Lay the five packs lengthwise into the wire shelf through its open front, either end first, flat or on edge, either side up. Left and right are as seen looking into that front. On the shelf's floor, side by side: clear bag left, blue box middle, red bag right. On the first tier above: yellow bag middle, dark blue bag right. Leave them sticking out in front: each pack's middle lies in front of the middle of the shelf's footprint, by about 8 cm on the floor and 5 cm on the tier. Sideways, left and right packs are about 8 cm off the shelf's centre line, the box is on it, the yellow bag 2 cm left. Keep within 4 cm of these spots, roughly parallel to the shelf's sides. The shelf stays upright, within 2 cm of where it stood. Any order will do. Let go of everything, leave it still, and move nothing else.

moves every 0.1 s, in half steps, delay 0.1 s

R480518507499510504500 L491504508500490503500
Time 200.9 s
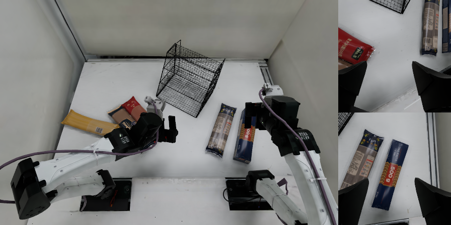C560 R596666341508564577599488500088 L500677331545562564589463472088

R459538512498520506500 L483508517500482507500
R443554520498530509500 L472512524500472510500
R443558527502540511500 L465512531501464513500
R455548534509552512500 L464506536502460511500
R458540536515556513500 L463498540504458511500
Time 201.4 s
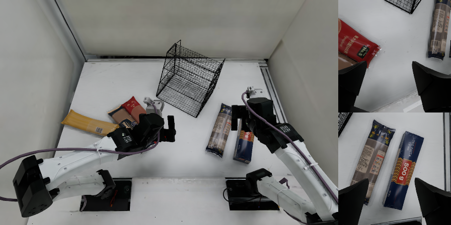C560 R585677342510571570599490496088 L497681332536565567593468482088

R453538537519556514500 L464490543506458509500
R453534537521556515500 L465484544507458508500
R453538537521556515500 L460486548507452510500
R453538537519554514500 L454490553506446512500
R471514533522542511500 L446494557504442515500
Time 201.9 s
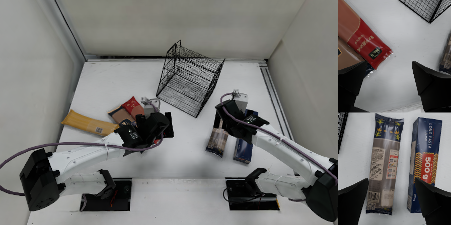C560 R574690345523573565596494473088 L492684337517568571597475501088

R485486531523530509500 L441494556505440516500
R497464530526522509500 L438494554504438518500
R500458527524516505500 L438494551504438518500
R502460524520512503500 L436496550503438520500
R502462521517510500500 L434496546503442520500
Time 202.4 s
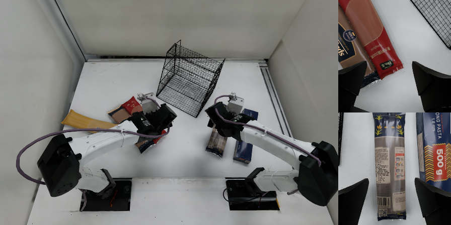C560 R571695345529572564592498461088 L485688345487571570593485532088

R501466518516506499500 L445490534504454515500
R502476511510504500500 L449488529504460515500
R503490502 L454486526505464514500
L458486526505468514500
L459488522504470515500
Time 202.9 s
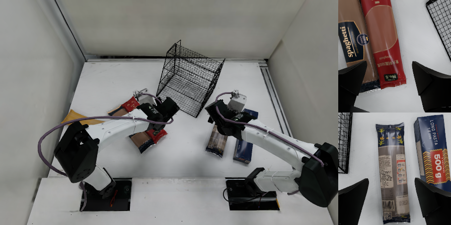C560 R571690348531567568590502457088 L478690350467571562583491555088

L465486517505478514500
L468482516505480514500
L467482518505480514500
L467482521505480514500
L465484521504478515500
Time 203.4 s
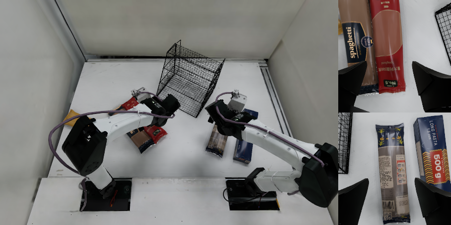C560 R571690348531566568590502457088 L475691352459571557577494564088

L468484516503484512500
L473482513503488512500
L478480509506492512500
L481478509506494512500
L483478510506496512500
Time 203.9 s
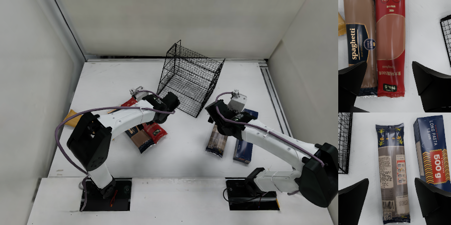C560 R571690348531566568590502457088 L473692353454571553572496569088

L483478510506498512500
L486480509506498509500
L488488506502498507500
L490494503
L494498501
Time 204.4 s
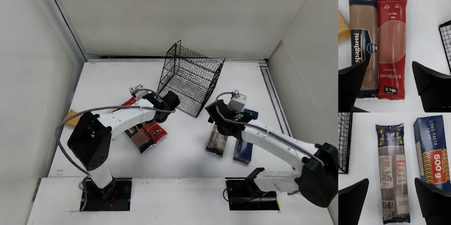C560 R571690348531566568590502457088 L472689355450568554572497570088

hold
hold
L503502500
L503502500
L503502500
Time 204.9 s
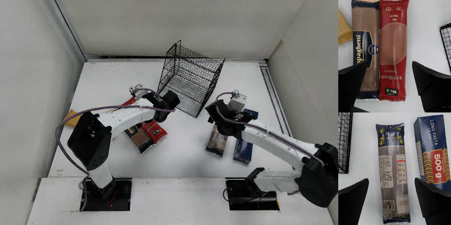C560 R571690348531567568590502457088 L471689355449567554571498570088

L503502500
L503502500
L503502500
L503502500
R499528494505496496500 L502526511503500502500
R496552489510492493500 L499550524505500504500
R496580485514488491500 L498576533508500506500
R494584491522490491500 L492594534508500509500
R494554508524494495500 L491574526508502509500
R493540520524500498500 L496562519508502506500
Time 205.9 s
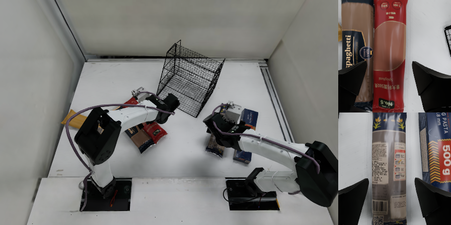C560 R571704343528566570593498464088 L471699358447566554571499571088

R494534525520502500500 L498552513509502502500
R499534522517504500500 L496548509506502502500
R502536514513504499500 L493550502
R502528514511504498500 L492542501
R502522514511504498500 L494538501
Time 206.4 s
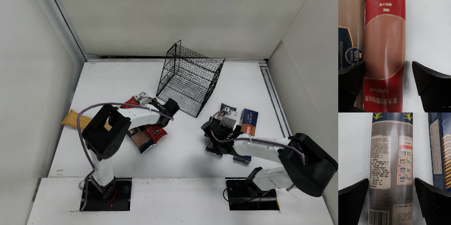C560 R570712344527562574594500466088 L471709360447564555571498571088

R504522508508504496500 L494530501
R510526500504502495500 L494526498
R512526494501502496460 L494520498503502502460
R510528490497502498460 L494518498502502501460
R509528487494500498460 L495520496502502501460
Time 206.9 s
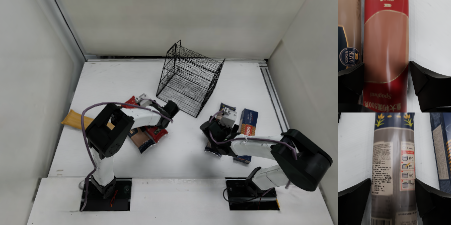C560 R569712347528556578593503464074 L471712361447563556571497570074

R508530486492500497460 L495520494499502502460
R509530484492500497460 L495520494499502502460
R508528486492500497460 L493518492499502502460
R509528484492500497490 L495520494
R509530484492500497490 L495520494
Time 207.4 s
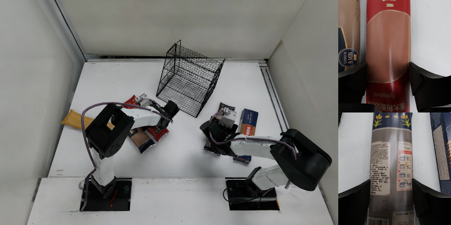C560 R569712348528556578593503464069 L471712361447562557571497570070

R509514484492500497490 L494502491
R509496484492500497490 L496486489
R509464484492500497490 L496450489
R509432484492500497490 L497412490
R490408470496502499490 L497366490
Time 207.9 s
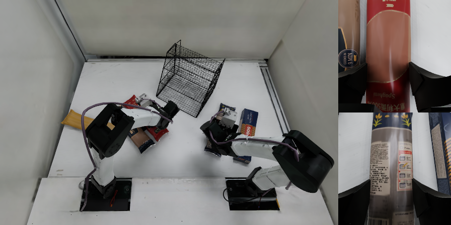C560 R570712345528559576594501465069 L471711361446562557572498570070

R469392465503506502490 L500322497
R467410478510508503490 L502336507511500496490
R468432469513514502490 L507360500512512497490
R480454460516522499490 L509398484508526499490
R487460463516522495490 L507426478505528504490
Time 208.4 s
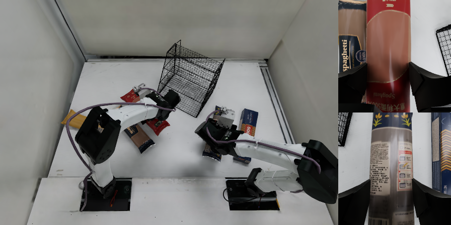C560 R563702337524565572595500469069 L472694361449565556573498569070

R487480481521520495490 L519444471504540501490
R500500503525520496490 L535454473507550498490
R511512518528518496490 L546464474508558496490
R511518526528514496490 L554464480510560493490
R513518527526510495490 L561462488513562489490
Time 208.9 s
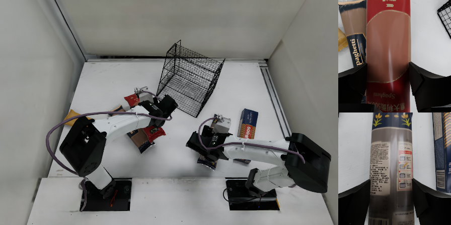C560 R559707328528568568593498463069 L473693353461568562587505550070

R510516530528508496490 L564462490514562488490
R507520528525506496490 L567460490515564486490
R509526522521504495490 L570460489515564486490
R507516518518504496518 L574458490515564483490
R507504515515502496518 L577456490516564482490
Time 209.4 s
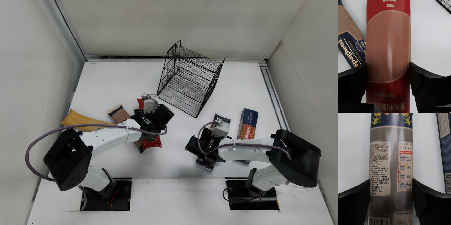C560 R559712330530563572592501461069 L479695347484572568598506517070

R511502513512502494518 L580456489514564481490
R512502507508502493500 L583454489515566479490
R515502506506502492500 L586454488515566479490
R516502505506502492500 L587452490515568476490
R516484505506502492500 L591456488515568476490
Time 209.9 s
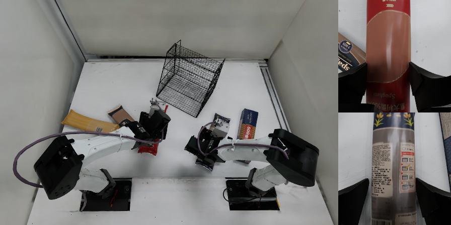C560 R559713332530561574592503461086 L485699341507576565598505483070

R514468501505502494500 L595458486516568475490
R510444500 L596470491517554473490
R504426501 L594476497520540473490
R496414505 L591476508521528471490
R494428505 L583470516521518471490
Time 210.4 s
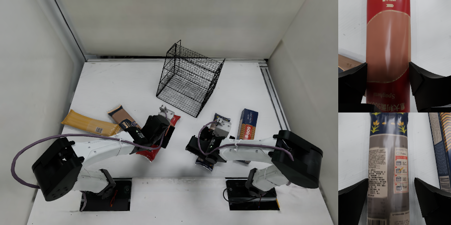C560 R561708332532559574592500461086 L492703335525578557590503456070

R502442501 L569462521520514473490
R504452498 L557456517516510475490
R500452500 L551454515515510476490
R496450502 L549454514515510476490
R495452504 L549454514515510476490
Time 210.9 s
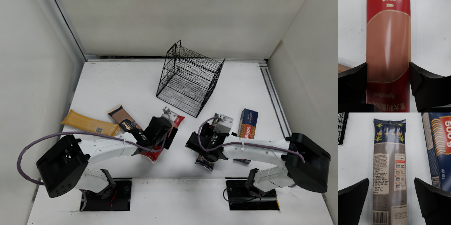C560 R561700332533558574592499460086 L495705335528577557589502454070

R496456502 L548454516517508477490
R496456502 L541456518515506479490
R496456502 L531460518513502482490
R495462504 L521466518511500486490
R495466504504500505500 L514472515508498489490
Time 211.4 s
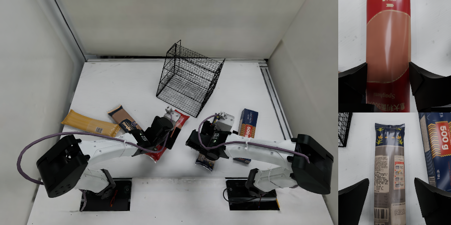C560 R561696332533558574592498460086 L500702336535573558586499450070

R495472504 L509480512506498492490
R495474504 L504490508
R495476504504500505500 L502496504
R493476502
R493478502
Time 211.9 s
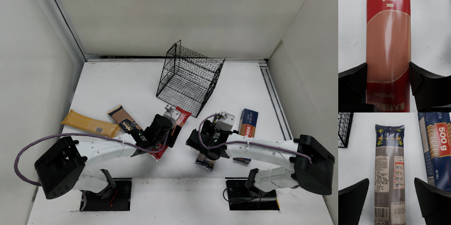C560 R561695332533558574592499460086 L502699337538570561586496450070

R496484502
R499494502
hold
hold
hold
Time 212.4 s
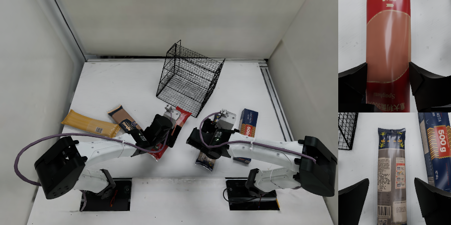C560 R560692332532558575592501460086 L502699337538570561586496450070

R528496503496498502500 L508502516
R557492507493496502500 L517504530
R554494505493496502500 L519504529
R568500505488494503500 L524506535
R563512502480488500500 L524504538504502498490
R575518503476484499500 L530504544
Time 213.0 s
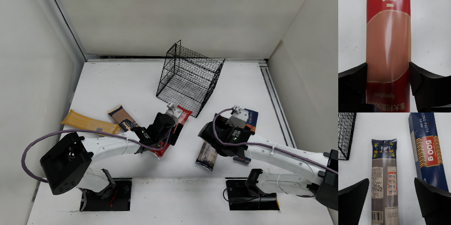C560 R570687334531557576591504459086 L504700340537570561587497451070

R556516502480486500500 L527502537
R545514503480480503500 L532498541
R545516506479476502500 L536498546502504497490
R561518508476476505500 L541498555
R543512509484478505500 L534500545
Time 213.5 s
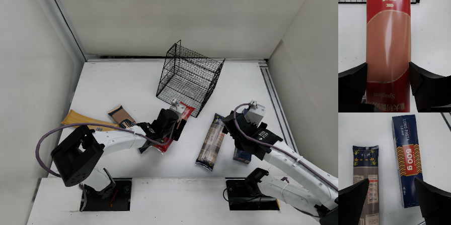C560 R586686335532563570590501457086 L508701346537570561587497451070

R531510513485472507500 L540500554
R525514516482468507500 L547502562504504498490
R523514517487472508500 L545502558
R505512516491476508500 L547508564504504498490
R477510521498472509500 L547512564504504498490
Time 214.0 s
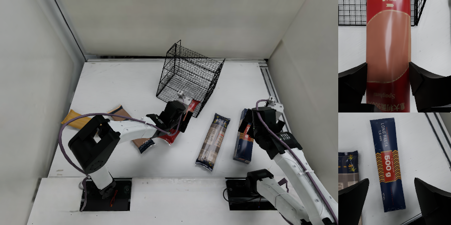C560 R600685334532570564590499457086 L515702356537569562587497451070

R466506522501474508500 L541510552502506497490
R473504523504482508500 L543512556502504497490
R476504522504484508500 L542512558505504496490
R479504522506488509500 L547512564505504496490
R480504520504490508500 L545514563505504496490
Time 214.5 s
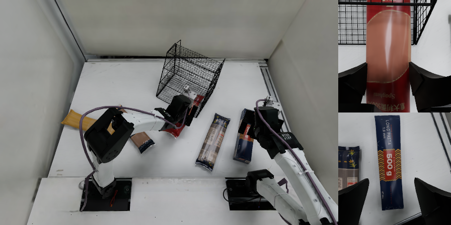C560 R599685335525571565594499465086 L522705366538568563587497451070

R485504514504492505500 L535516553505504496490
R492506507 L528518546505504496490
R496506502 L521524533504506495490
R501506498 L517530525502506497490
R501504498 L511534516502504497490
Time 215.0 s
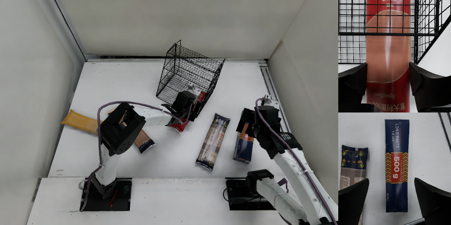C560 R596685337520570568595503469086 L527709374538567564587497451070

R504502498 L508540509
R504500498 L505538504500504500514
L500534500498504503511
L496530495495504504510
L488540489491504508500
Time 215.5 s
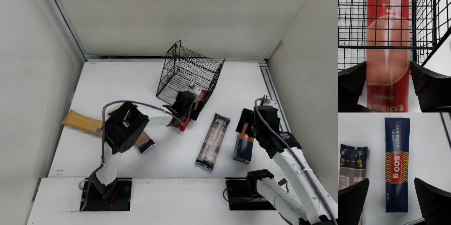C560 R596686337520571568595502470086 L530708377542561568587495451080

L480552480486504512500
L478560476484504515500
L476540472484504515500
L473516470484504515500
L472484467486504512500
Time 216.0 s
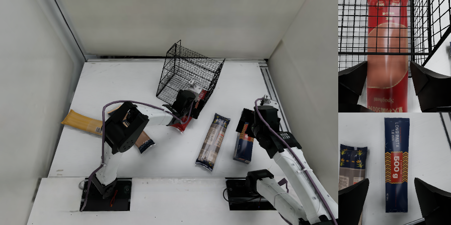C560 R596686337520571567595502469086 L531708378542560568587495451080

L474448468490502510500
L479416472494502505500
L483394465
L489392457
L486406448
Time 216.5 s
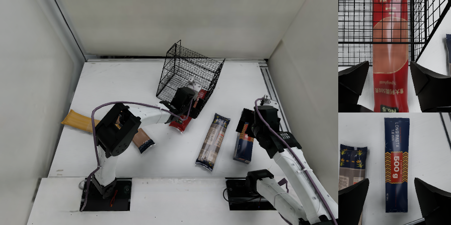C560 R596686337520571567595502469086 L527699374541564565587496450080

L490434426495498504500
L500456403494496505500
L503474388494494505500
L508494384492492507508
L509512390491488508508
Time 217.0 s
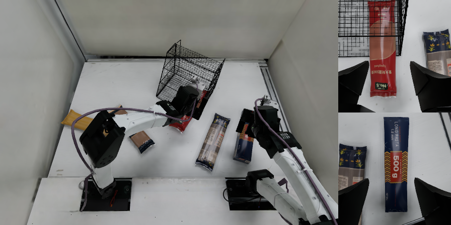C560 R596687337520571567595502469086 L530685363543562566586495448081

L514518401491486508507
L523524408491484508500
L530524415491484508500
L539520424491482508500
L550520435494482508500
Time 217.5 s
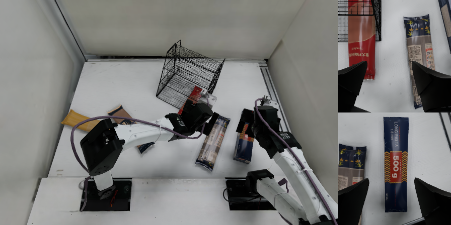C560 R596687337521571567595502469086 L538685346541564565587495450087

L548528441493482510500
L536532447494482511500
L523532455494484511500
L505526469496486512500
L502522474497488510500
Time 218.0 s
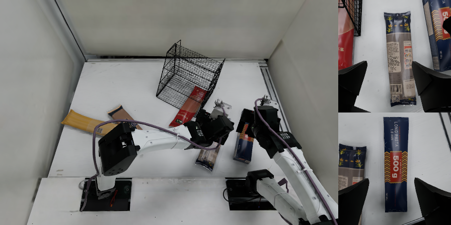C560 R596687337521571567595502469086 L550686336538565565589494455087

L501520478497488510500
L503520475497490510500
L505522474497492510500
L500524473499492512500
L498522476499492512500
